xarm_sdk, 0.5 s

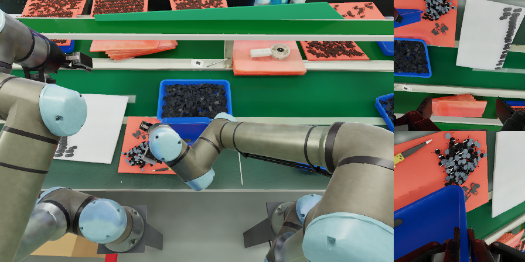R 309 173 183, 58 23 -79, 25 87 43, 12. L 367 371 436, 49 0 -87, -2 100 -2, 87. Camera -109 39 943, 47 -1 -88, -3 -100 0
right.set_servo_cartesian([309.2, 172.9, 182.6, 151.2, 26.2, 150.1])
right.set_gripper_position(118)
left.set_servo_cartesian([367.2, 371.3, 436.4, -179.0, 29.4, -178.1])
left.set_gripper_position(846)

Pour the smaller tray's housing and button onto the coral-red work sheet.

right.set_servo_cartesian([310.3, 173.0, 211.2, 163.1, 4.8, 153.4])
right.set_gripper_position(0)
